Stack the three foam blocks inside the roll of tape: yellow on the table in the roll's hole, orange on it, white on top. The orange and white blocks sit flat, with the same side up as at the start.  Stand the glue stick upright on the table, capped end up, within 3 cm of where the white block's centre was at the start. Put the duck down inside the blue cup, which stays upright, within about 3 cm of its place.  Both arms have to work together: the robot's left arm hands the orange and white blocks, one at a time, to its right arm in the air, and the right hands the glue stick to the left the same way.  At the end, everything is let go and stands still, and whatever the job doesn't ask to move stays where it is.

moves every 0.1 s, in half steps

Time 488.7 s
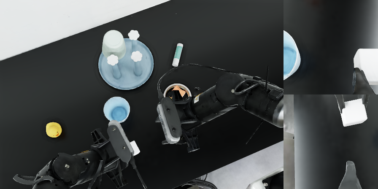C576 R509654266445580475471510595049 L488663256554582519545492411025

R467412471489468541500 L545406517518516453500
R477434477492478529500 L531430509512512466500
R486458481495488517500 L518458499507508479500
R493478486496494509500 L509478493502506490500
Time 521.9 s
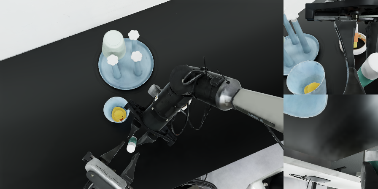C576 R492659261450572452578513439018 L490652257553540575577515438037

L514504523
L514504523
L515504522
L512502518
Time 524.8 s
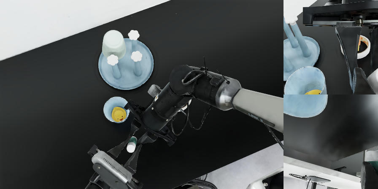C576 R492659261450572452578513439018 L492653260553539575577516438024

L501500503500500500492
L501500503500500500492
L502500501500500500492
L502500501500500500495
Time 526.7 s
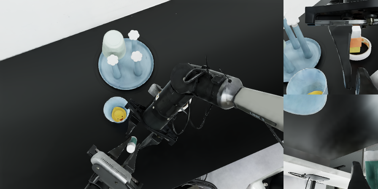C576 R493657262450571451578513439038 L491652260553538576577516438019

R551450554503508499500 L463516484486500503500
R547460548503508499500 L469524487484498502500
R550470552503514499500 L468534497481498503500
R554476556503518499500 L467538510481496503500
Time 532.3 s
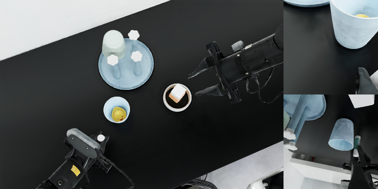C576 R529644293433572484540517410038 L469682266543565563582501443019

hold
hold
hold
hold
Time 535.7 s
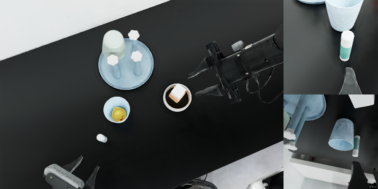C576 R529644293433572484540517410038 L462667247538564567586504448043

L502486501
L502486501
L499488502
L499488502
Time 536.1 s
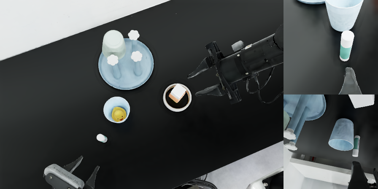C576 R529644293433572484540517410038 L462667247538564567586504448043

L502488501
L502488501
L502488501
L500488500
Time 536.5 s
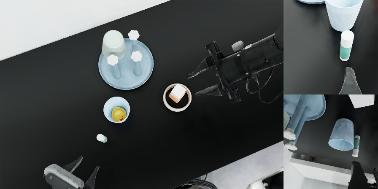C576 R529644293433572484540517410038 L462667247538564567586504448043

L499488502
L501488503
L501488503
L501488503
L501488503
done
